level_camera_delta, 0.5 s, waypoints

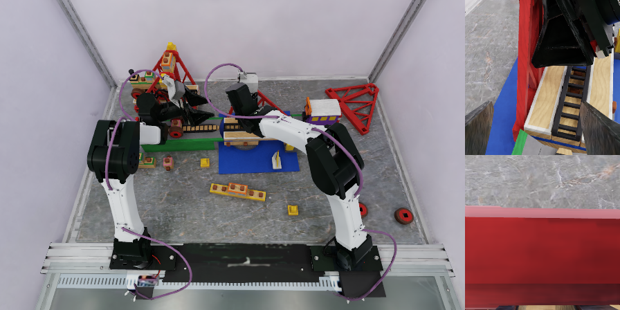R 23 737 605, 0 52 85, 100 1 -1, 16. L -104 684 575, 97 -9 25, 25 0 -97, 60. Camera 850, -3 87 49, 100 3 0

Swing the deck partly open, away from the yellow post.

R500500500500500500516 L501500499500499500501
